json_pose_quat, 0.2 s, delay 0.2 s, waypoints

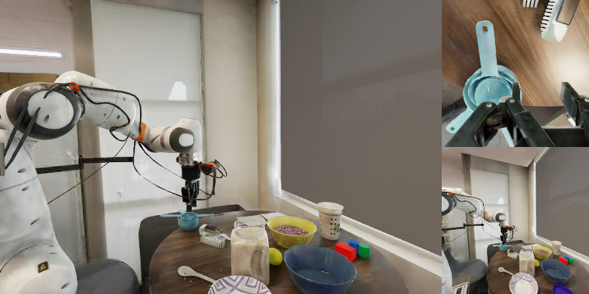R 425 243 120, 0 0 -100, -64 -77 0, 50. Camera 160 -561 407, 44 89 -6, 90 -45 -2
{"arm": {"position": [0.425, 0.243, 0.120], "rotation": [0.001, 0.941, -0.338, -0.001], "gripper": 0.050}}

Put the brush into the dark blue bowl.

{"arm": {"position": [0.437, 0.210, 0.122], "rotation": [0.001, 0.918, -0.396, -0.004]}}
